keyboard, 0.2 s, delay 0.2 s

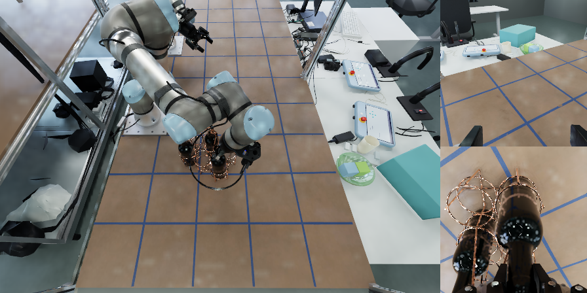R -18 642 337, -36 91 21, -49 1 -87, 30. L -70 607 961, 78 43 -45, -50 0 -87, 88. Camera 896, -1 87 49, 100 1 0

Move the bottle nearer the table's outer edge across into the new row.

R> r11 x30
